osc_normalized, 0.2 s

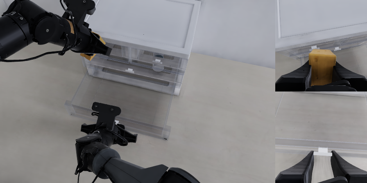R 309 78 29, 65 2 -76, 5 -100 2, 29. L 426 161 254, 60 -13 -79, -22 -98 0, 24. Camera 33 -78 692, 53 16 -83, 28 -96 0

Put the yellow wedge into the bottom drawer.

[0.000, 0.000, 0.000, 0.000, 0.000, 0.000, 0.51, -0.025, -0.018, -0.182, 0.019, 0.052, 0.007, 0.61]
